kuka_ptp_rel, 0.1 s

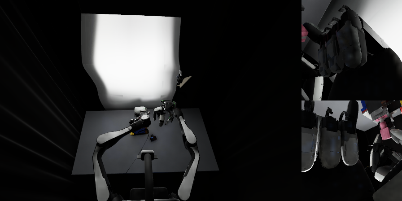R joints -8 -92 128 39 -57 -85, 527 -106 173, -62 48 -62, -78 -40 48, 90, tips 24 135 75, 29 18 84, 25 75 10, 40 75 -2, 55 74 -17. L joints 2 -101 85 60 77 -12, 535 19 197, 11 -49 -87, 93 35 -8, 18, tips 35 -95 68, 35 -48 71, 16 -73 11, 30 -72 -4, 44 -72 -18. Camera -43 -9 1192, 62 -3 -79, -2 -100 3

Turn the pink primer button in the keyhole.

R: GRIP(94.7)
L: PTP_REL {A1 -0.25, A2 0.15, A3 -0.57, A4 0.09, A5 0.38, A6 -0.03}
L: GRIP(0.0)
